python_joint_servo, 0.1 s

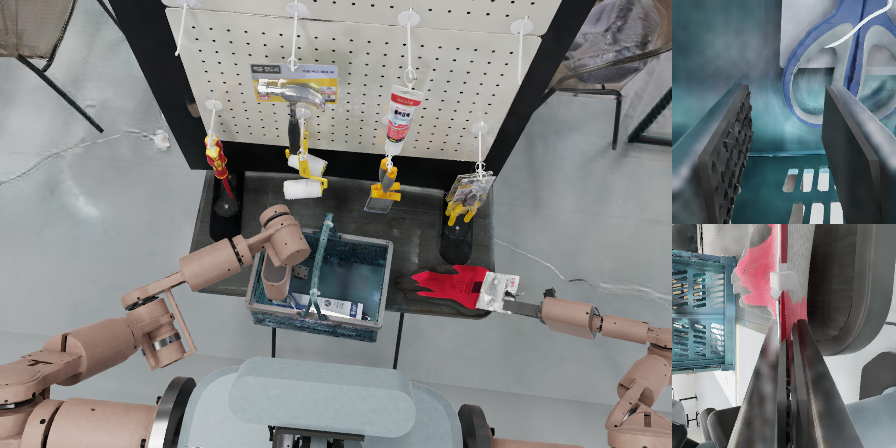R joints -82 63 120 -33 73 99 -52, 393 -391 59, 25 86 -44, 1 -46 -89, 1. L joints -117 -101 149 -65 -22 92 34, 395 136 55, -10 2 -100, -99 4 10, 29. Camera -27 -12 1422, 40 3 -92, 9 -100 1
right.servo_j([-1.426, 1.092, 2.093, -0.575, 1.268, 1.730, -0.914])
right.gripper.move(0.001)
left.servo_j([-2.038, -1.769, 2.606, -1.135, -0.381, 1.610, 0.599])
left.gripper.move(0.029)

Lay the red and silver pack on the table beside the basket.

right.servo_j([-1.413, 1.089, 2.086, -0.551, 1.261, 1.724, -0.928])
right.gripper.move(0.000)
left.servo_j([-2.035, -1.772, 2.593, -1.139, -0.368, 1.618, 0.603])
left.gripper.move(0.027)
